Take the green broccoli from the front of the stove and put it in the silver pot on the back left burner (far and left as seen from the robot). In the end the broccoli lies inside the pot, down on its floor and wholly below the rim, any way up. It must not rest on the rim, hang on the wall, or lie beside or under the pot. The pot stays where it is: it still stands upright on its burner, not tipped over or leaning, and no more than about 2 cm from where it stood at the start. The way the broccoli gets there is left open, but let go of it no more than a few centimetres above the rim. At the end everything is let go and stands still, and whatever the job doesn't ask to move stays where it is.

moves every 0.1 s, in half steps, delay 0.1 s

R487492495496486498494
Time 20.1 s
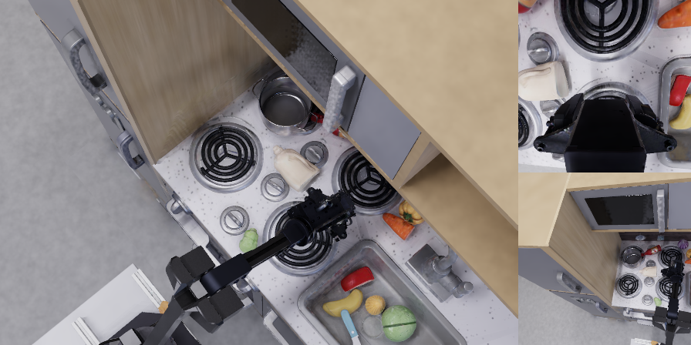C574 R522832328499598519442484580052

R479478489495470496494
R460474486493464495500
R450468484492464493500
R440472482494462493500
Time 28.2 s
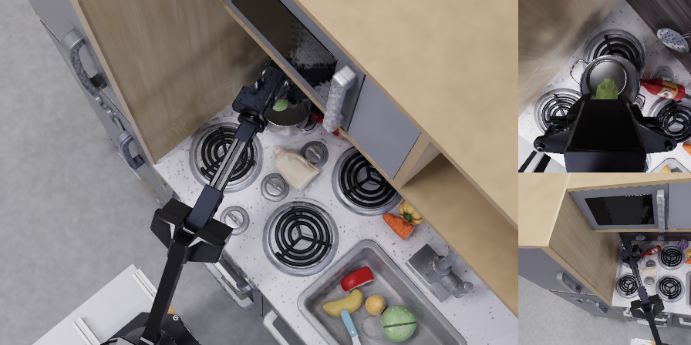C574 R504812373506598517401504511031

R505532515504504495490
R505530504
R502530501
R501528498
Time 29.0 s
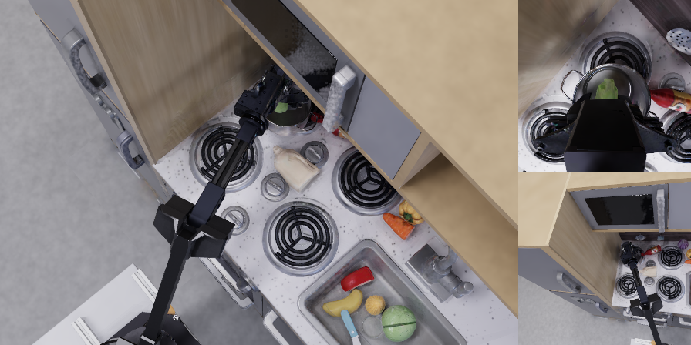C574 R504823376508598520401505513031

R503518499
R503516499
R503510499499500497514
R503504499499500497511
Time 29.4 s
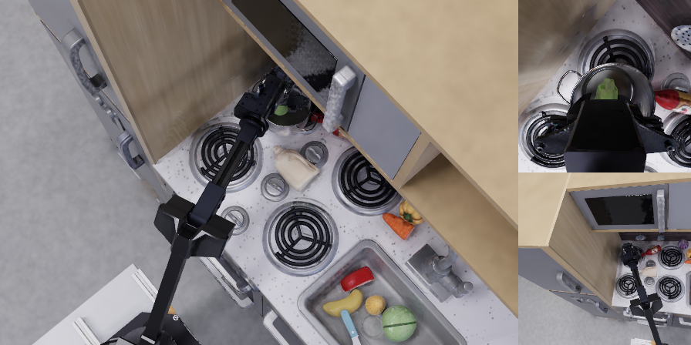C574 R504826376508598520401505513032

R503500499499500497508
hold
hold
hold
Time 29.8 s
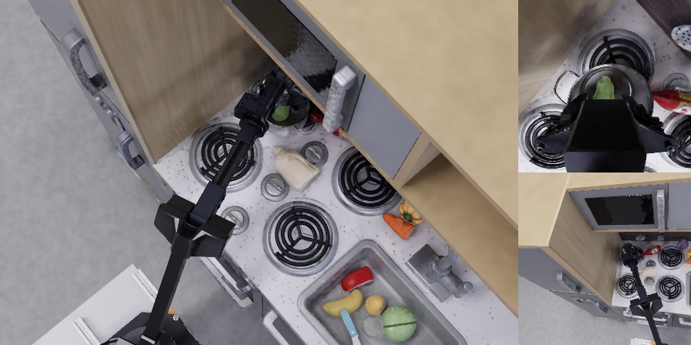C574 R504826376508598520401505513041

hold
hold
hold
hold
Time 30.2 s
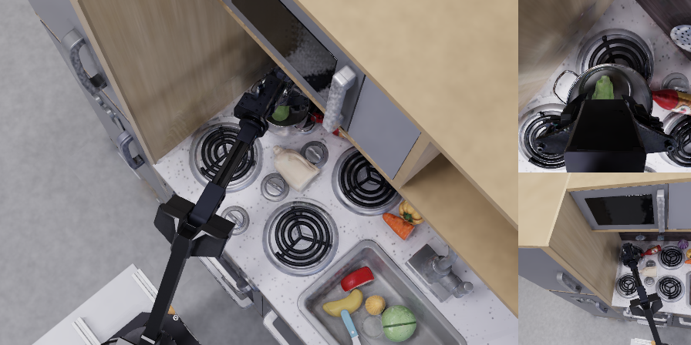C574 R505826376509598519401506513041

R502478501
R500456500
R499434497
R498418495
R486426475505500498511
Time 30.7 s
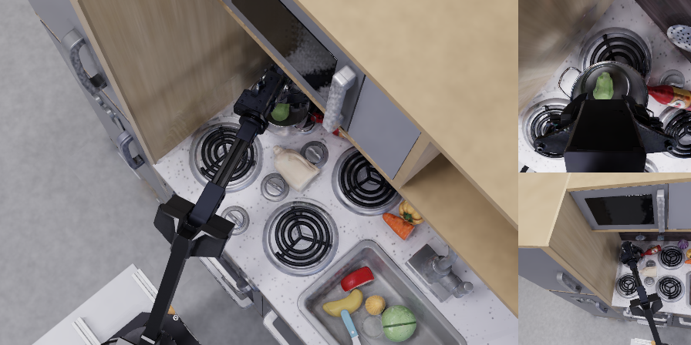C574 R504820375507598517401505513041

R478444454505500498511
R474456446503500499506
R476470453
R479478461
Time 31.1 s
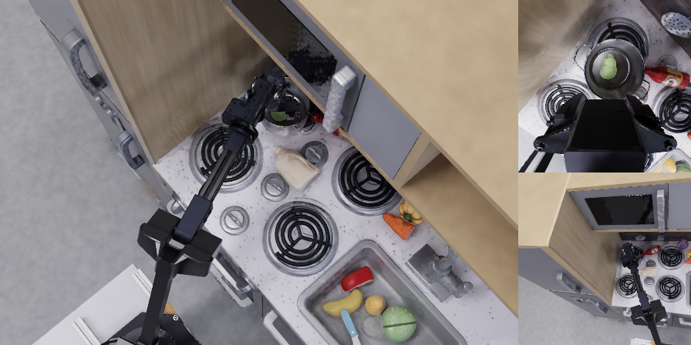C574 R500811367508598517401506513051

R484484465
R487486473
R489486480
R492488484
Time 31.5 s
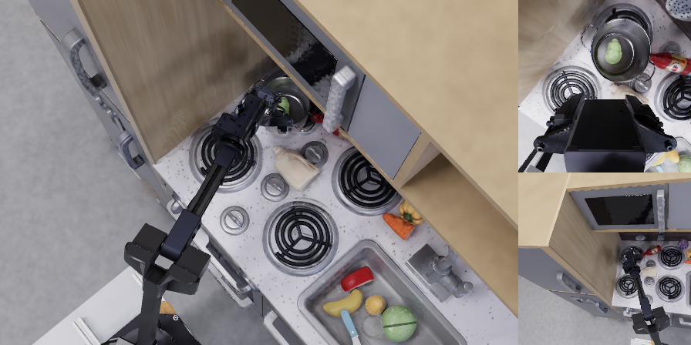C574 R497810361508598517401506513051

R493488486
R493490486
R493490486
R493488486
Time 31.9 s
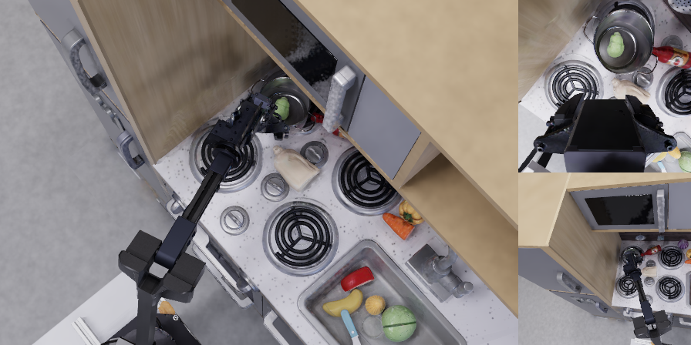C574 R495809358508598517401506513051

R496490490
R499490497
R500494500
R500494500
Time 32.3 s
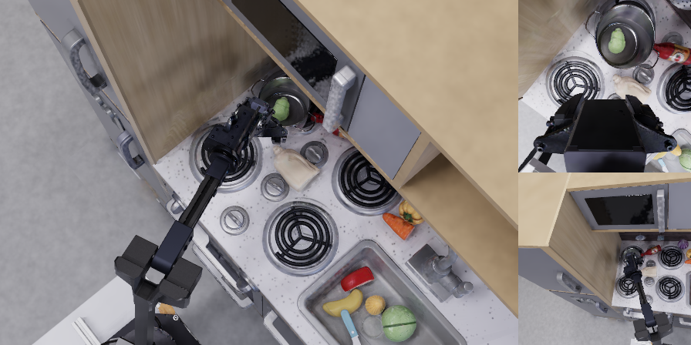C574 R494809356508598518401506513051

R500494500
R500494500
R500494500
R500494500
R500494500
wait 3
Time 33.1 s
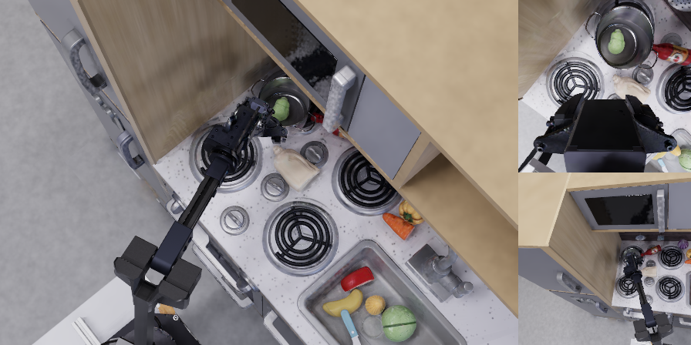C574 R494808356508598518401506513051

hold
hold
hold
hold
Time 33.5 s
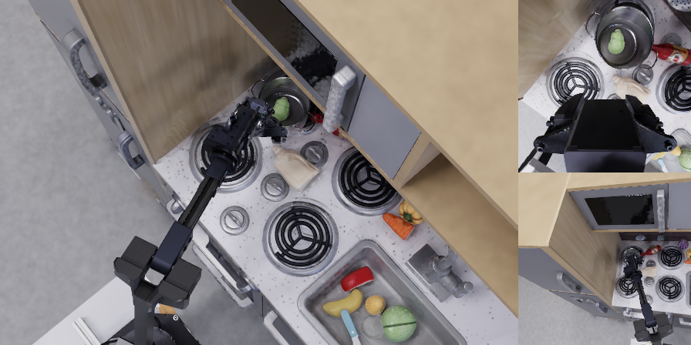C574 R494808356508598518401506513051

hold
hold
hold
hold
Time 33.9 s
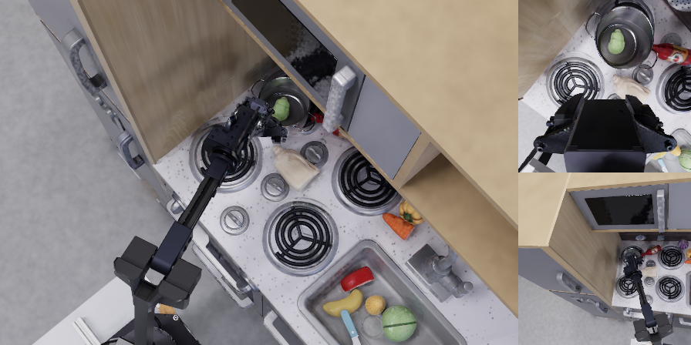C574 R494808356508598518401506513051

hold
hold
hold
hold
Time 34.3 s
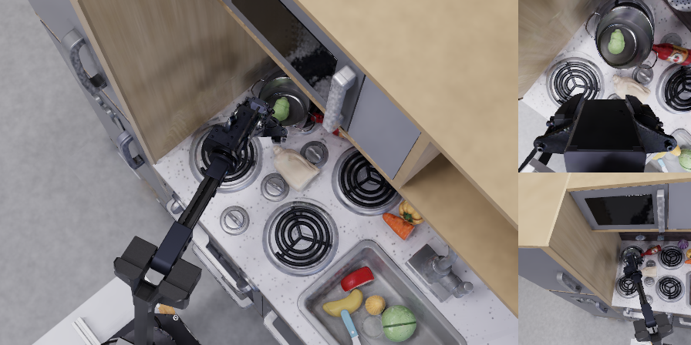C574 R494808356508598518401506513051

done
